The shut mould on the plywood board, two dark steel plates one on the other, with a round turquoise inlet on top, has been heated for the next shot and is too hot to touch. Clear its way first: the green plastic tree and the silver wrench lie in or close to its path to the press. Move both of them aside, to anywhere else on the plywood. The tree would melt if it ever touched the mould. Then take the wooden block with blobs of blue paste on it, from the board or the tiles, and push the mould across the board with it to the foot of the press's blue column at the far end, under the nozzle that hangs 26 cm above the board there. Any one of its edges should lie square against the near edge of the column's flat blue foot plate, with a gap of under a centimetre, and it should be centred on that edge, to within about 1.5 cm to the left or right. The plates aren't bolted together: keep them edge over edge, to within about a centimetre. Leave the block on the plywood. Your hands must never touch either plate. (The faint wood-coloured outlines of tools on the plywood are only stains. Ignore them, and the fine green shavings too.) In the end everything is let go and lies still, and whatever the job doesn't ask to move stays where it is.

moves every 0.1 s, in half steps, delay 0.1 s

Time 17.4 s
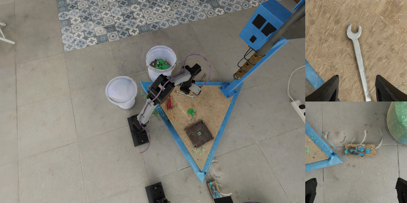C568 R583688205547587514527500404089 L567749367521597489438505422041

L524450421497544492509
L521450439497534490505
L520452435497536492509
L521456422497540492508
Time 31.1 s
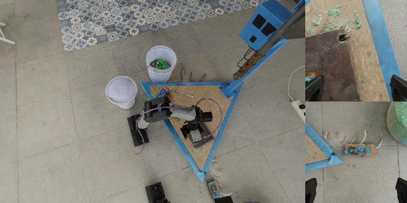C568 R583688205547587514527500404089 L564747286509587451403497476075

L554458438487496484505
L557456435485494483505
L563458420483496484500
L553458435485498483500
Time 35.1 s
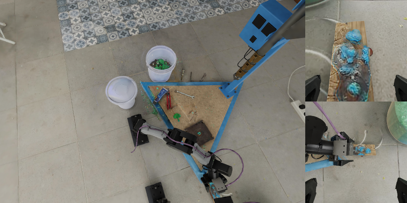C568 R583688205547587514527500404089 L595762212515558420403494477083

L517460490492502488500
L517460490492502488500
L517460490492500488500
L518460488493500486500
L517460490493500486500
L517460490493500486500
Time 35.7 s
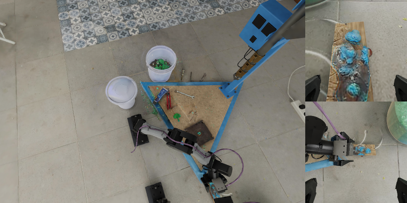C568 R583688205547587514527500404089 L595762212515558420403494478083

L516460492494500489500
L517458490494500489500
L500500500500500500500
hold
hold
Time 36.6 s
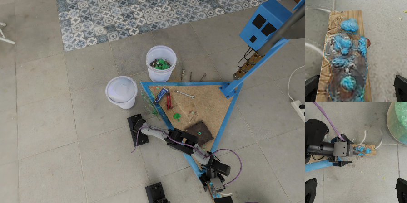C568 R583688205547587514527500404089 L593766213512560421403490478083

L530426484489500480500
L530426484489500480500
L528428484489500480500
L528428485491500481500
L526430485491500481500
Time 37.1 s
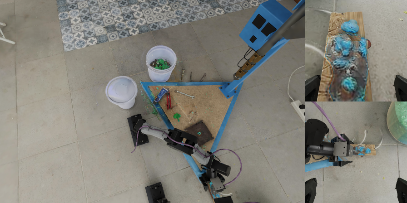C568 R583688205547587514527500404089 L593765213513559421403491478083

L528430485491500481500
L527430487491500481500
L527430487490500483500
L527430487490500483500
L526430485490500483500
L526430485491500481500
L526430485491500481500
L525430487491500481500
L527430487490500483500
L527432487490500483500
L500500500500500500500
L500500500
hold
L504492500
L505488498
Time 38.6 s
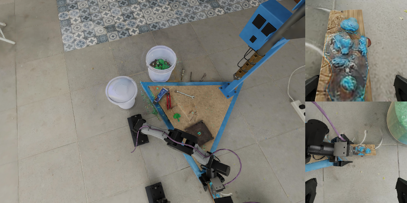C568 R583688205547587514527500404089 L593766213512560421403490478083

L505488498
L514496486497500492500
L533508468492500484500
L542514461489498478500
L538514470493496480500
L521512485499496487500
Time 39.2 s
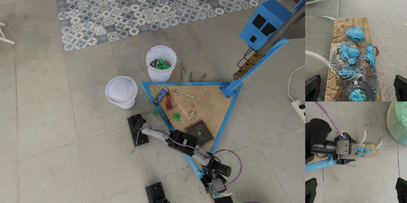C568 R583688205547587514527500404089 L596766209515555418403494478083

L513514495503496493500
L510516497505498493500
L510516497505498493500
L510516497505498493500
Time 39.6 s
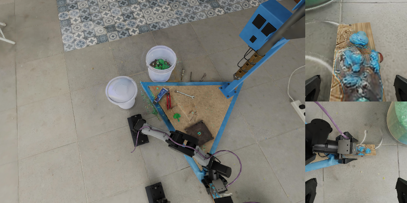C568 R583688205547587514527500404089 L597766208516553416403495478083

L509516499505498493500
L509516499507498494500
L509516499507498494500
L509516499507498494500
L509516499507498494500
L509516499507498494500
L506516500506498496500
L506516502506496496500
L504516502506496496500
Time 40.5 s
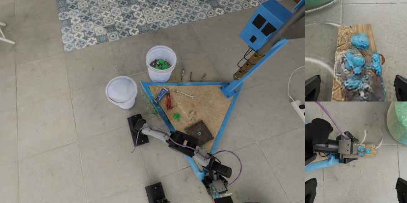C568 R583688205547587514527500404089 L598766208516552416402496478083

L503518497514496497489
L499522493520494499489
L501522492522494498493
L503518499518494499493
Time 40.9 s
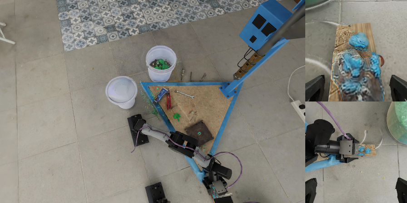C568 R583688205547587514527500404089 L598767206517556419403497477073

L503512503511496500493
L504510506506496500500
L506508507505496498500
L508508508505496498500
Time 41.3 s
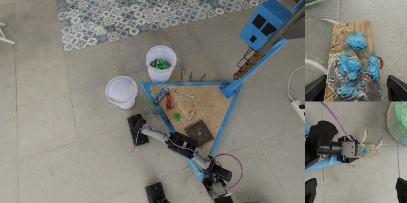C568 R583688205547587514527500404089 L597768206517558421403497477067

L508508508507496499500
L508508508505496498500
L508508508505496498500
L508508508505496498500
L508508508505496498500
L508508508505496498500
L508508508505496498500
L506508507505496498500
L506508507505496498500
L506508507
L506508507
L506508507
L506508507
L504508506
hold
L496496498
L494496498
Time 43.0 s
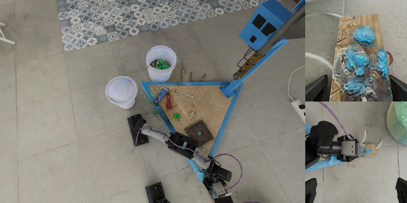C568 R583688205547587514527500404089 L599769207521561423403500474067

L493496497497504503500
L493496497497504503500
L493496497497504503460
L491496496497504503460
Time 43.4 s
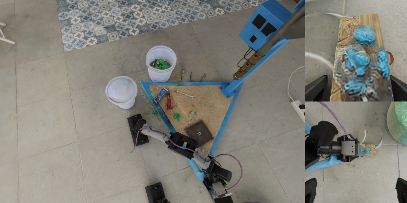C568 R583688205547587514527500404089 L599770207521561424403500474060

L494490493495504502460
L494490493495504502460
L494490493495504502460
L500466489494504500490
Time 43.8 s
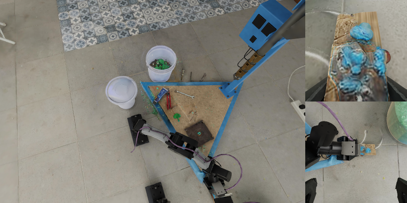C568 R583688205547587514527500404089 L598770207520562424403500474053

L507442483491504496490
L513412479490500494490
L519384475487498490490
L520354478489482491490
L522356479489482489490
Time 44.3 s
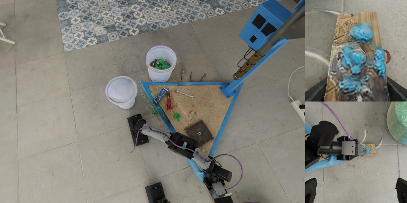C568 R583688205547587514527500404089 L598769207520563425404498472053

L522360479486486486490
L525340480485478483490
L524356484485480485490
L518344494486470486490
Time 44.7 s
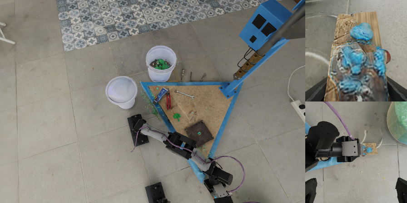C568 R583688205547587514527500404089 L598764207525566429406498465053

L519352491483478482490
L512342496485468483490
L519354491484476481490
L502360512483468482490
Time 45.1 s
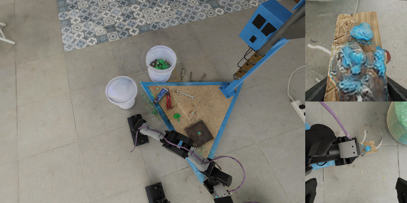C568 R583688205547587514527500404089 L596758210533570436412498452053

L488366530485460483490
L495376524483466482490
L500372522481464477490
L501374524478460474490
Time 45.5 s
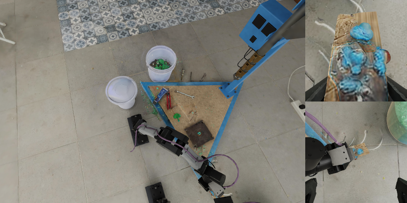C568 R583688205547587514527500404089 L589756216539574445419498441053

L497382527479464476490
L497382529479462476490
L499380530478458474490
L501382524478462474490
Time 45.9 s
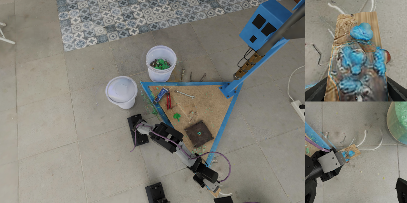C568 R583688205547587514527500404089 L581755226548576456431501427053

L497386529478460476490
L494390534478456476490
L498398532478460476490
L494402534479458478490
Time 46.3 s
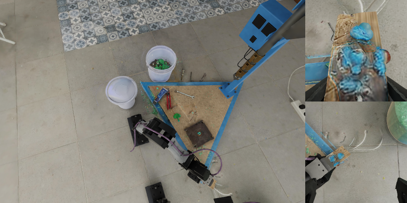C568 R583688205547587514527500404089 L574753234555577467445504417053

L491404537479456478490
L493408534479460478490
L486414540480458481490
L483420547482454482490
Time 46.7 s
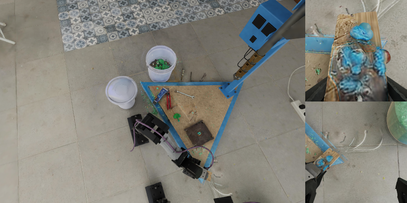C568 R583688205547587514527500404089 L568750241560576477459505409053

L487426542481458483490
L481428546483456484490
L479432552483452484490
L482434544483458484490
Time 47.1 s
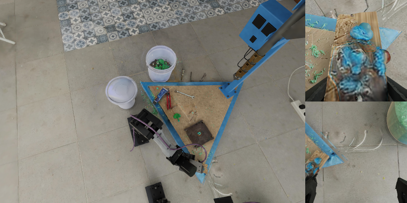C568 R583688205547587514527500404089 L561749250563577489475506403053

L477438551483454484490
L472442558485450485490
L478444549485456485490
L473450556485456485490
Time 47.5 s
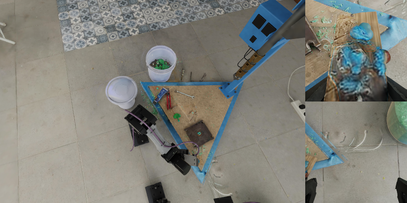C568 R583688205547587514527500404089 L554747258563578500493506400053

L470454561485452485490
L469458559486456486490
L478474547486452486490
L488488539486448486490
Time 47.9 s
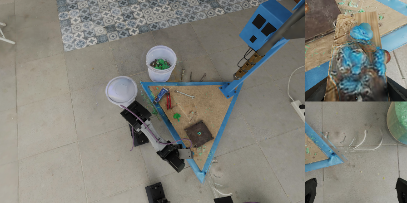C568 R583688205547587514527500404089 L548747265561578509508505400053

L497490527488456487490
L504498517490466487490
L511500509491474485490
L516500502490480483490
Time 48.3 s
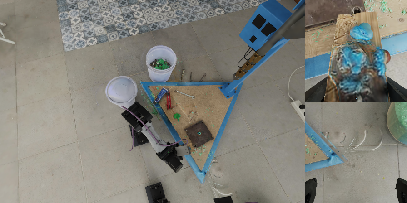C568 R583688205547587514527500404089 L545751269558580519525504403053

L517492501491484481490
L520486498491488481490
L521486496491490481490
L519490497492490484490
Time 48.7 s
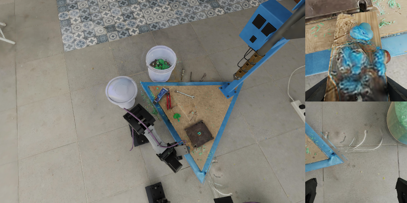C568 R583688205547587514527500404089 L545754270558579520529503404053

L516494498493492486490
L512498498493494486490
L509500499494494489490
L507496499493494491490
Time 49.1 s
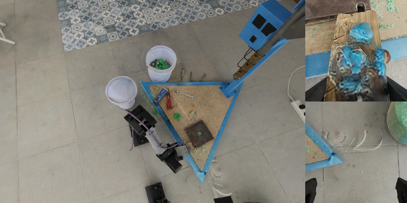C568 R583688205547587514527500404089 L546755269561576521530502405053

L504494500493494495490
L503494499493496495490
L502492501495496496490
L502492501495496496490
L502492501495496496490
L502492501495496496490
L502492501494496498490
L502494501494496498490
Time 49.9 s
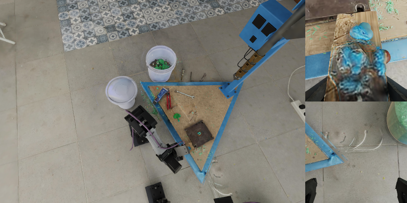C568 R583688205547587514527500404089 L547755269562576521531501405053

L502494501495498496490
L502492501495498496490
L502492501
L502492501
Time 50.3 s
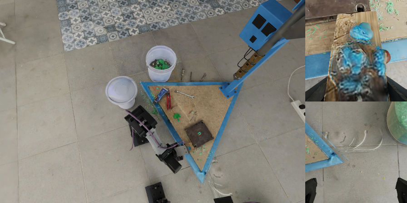C568 R583688205547587514527500404089 L547755269562576520531500405053

L502492501
L509498499495498502490
L516506498494500504490
L521508502493500506490
L519510506496500509490
L512506507498500510490
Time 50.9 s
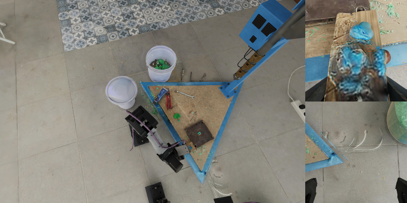C568 R583688205547587514527500404089 L549756270562576520533498405053

L506504511500500511490
L505504519503494510490
L504504528503488508490
L516496539507478503490
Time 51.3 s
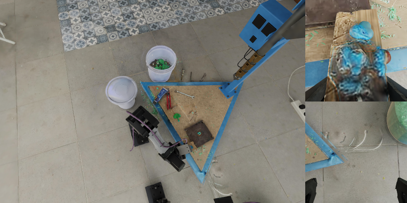C568 R583688205547587514527500404089 L550756270561577520533498406053

L529490551513468499490
L542492550515458500490
L552492552515450500490
L562494554515444500490
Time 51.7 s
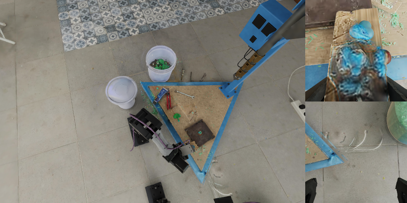C568 R583688205547587514527500404089 L556756270556578527543500410053

L563494556515440500490
L564494561515438500490
L562494565514438502490
L562494571514438503490
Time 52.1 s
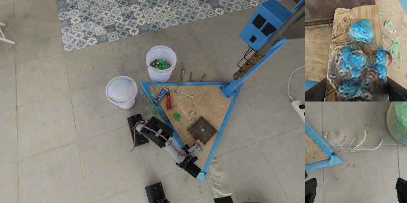C568 R583688205547587514527500404089 L566757269548579538560502420053

L560494575513438505490
L556494579512438507490
L553494582512438507490
L547494586513440510490
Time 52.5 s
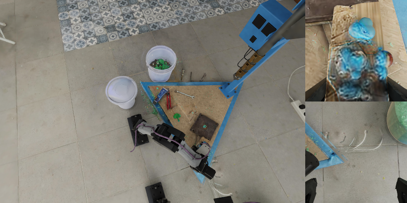C568 R583688205547587514527500404089 L580758272534580549580503441053

L543492591513440512490
L522492557507458509490
L504490528502476505490
L485490509500490504490
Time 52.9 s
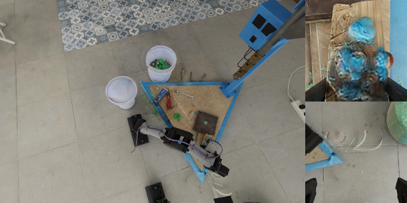C568 R583688205547587514527500404089 L588758275524581554590502456053

L487490495498496504490
L489490485497500503490
L490490477495502502490
L493490475493502501490
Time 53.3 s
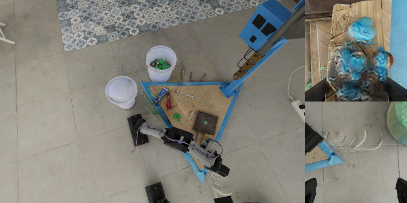C568 R583688205547587514527500404089 L588758275524581553591501458053

L495490470491504501490
L497490466491504501490
L498490467489504500490
L502484468493504497490
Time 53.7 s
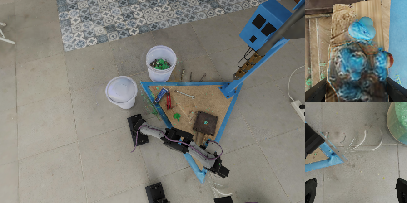C568 R583688205547587514527500404089 L588758273524581553590500457053

L507480473499502493490
L506480474499502493490
L508480482
L508480492
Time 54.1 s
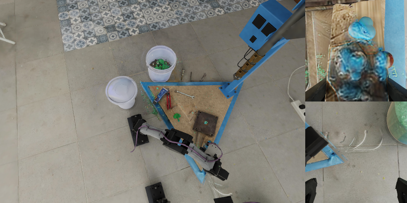C568 R583688205547587514527500404089 L588758270526581552590500456053

L508480497
L508480497
L508480497
L508480497
L508480497
L507480499
L506482500
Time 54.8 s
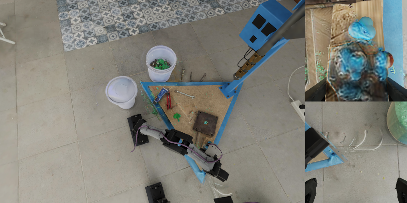C568 R583688205547587514527500404089 L588758269527581552590499456053

L506482500
L507482499
L505482498
L505482498
L506482500
L506482500
L506482500
L505482498
L505482498
L489482506488500504490
L471482514474500511490
L456480517475500509490
L449482520479498509490
L451488519487500505490
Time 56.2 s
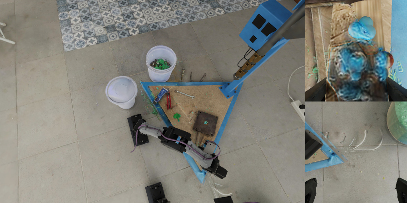C568 R583688205547587514527500404089 L583757272524585546590498456053

L451490519491504505490
L468488526494504504490
L486488529494502504490
L496494531494500504490
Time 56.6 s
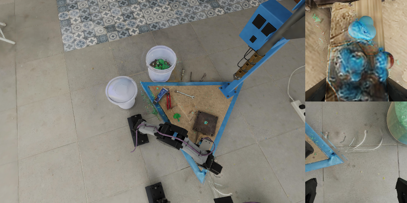C568 R583688205547587514527500404089 L578757275524586545589499454053

L497502538494498508490
L492502540496496509490
L486500540499496513490
L484498545502494512490
